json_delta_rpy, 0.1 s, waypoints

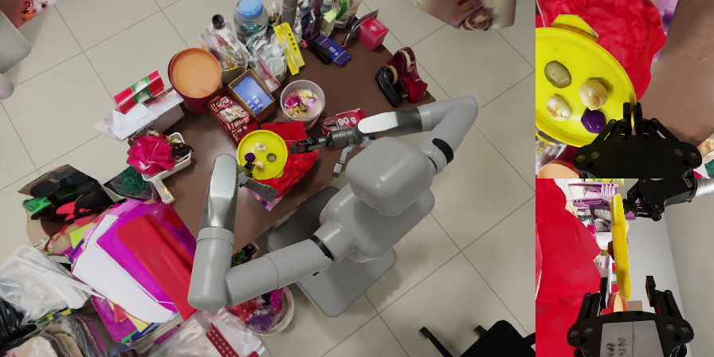R 318 7 249, 42 91 0, 0 0 100, 44. L 342 189 248, 9 -32 -94, -29 90 -33, 4. Camera 8 364 1467, 22 -17 -96, -62 -78 0

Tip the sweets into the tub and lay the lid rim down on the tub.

{"right": {"position": {"x": -0.7, "y": 0.9, "z": -0.7}, "rotation": {"roll": 0.0, "pitch": 0.0, "yaw": 0.2}, "grip": 0.61}, "left": {"position": {"x": 1.6, "y": -2.1, "z": 2.6}, "rotation": {"roll": 0.1, "pitch": -0.5, "yaw": -0.5}, "grip": 0.00}}
